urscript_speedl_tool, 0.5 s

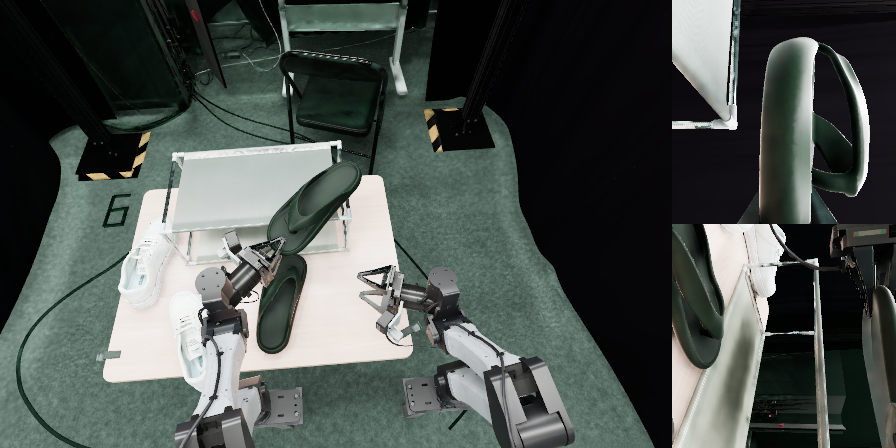R 60 831 322, -96 11 27, -9 -99 10, 97. L -133 739 392, 63 0 78, 1 -100 -1, 15. Camera 995, -1 86 51, 100 1 0

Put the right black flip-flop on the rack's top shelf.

speedl(in_tool([0.018, -0.005, 0.027, 0.03, 0.09, -0.03]), a=5) # right
rq_move(0) # right
speedl(in_tool([0.180, -0.001, -0.029, 0.03, 0.88, 0.00]), a=5) # left
rq_move(255) # left
